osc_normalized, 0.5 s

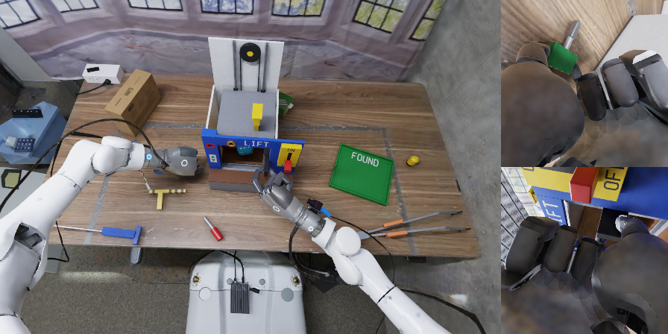R 499 -47 156, 99 13 -11, 4 -79 -62, 17, tips -49 -148 236, -48 -174 236, -21 -141 139, -5 -146 136, 10 -156 126. L 573 217 27, 54 7 -84, 14 -99 1, 37, tips -48 140 229, -49 189 228, -19 147 133, 2 149 132, 19 156 121. Camera 150 12 880, 44 -1 -90, 1 -100 2

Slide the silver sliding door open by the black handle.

[0.000, 0.000, 0.000, 0.000, 0.000, 0.000, 1.00, 0.000, 0.000, 0.000, 0.000, 0.000, 0.000, 0.000, 0.000, 0.000, 0.000, 0.000, 0.000, 0.000, 0.000, 0.000, 0.006, 0.002, -0.062, 0.000, 0.000, 0.000, 1.00, 0.000, 0.000, 0.000, 0.000, 0.000, 0.000, 0.000, 0.000, 0.000, 0.000, 0.000, 0.000, 0.000, 0.000, 0.000]
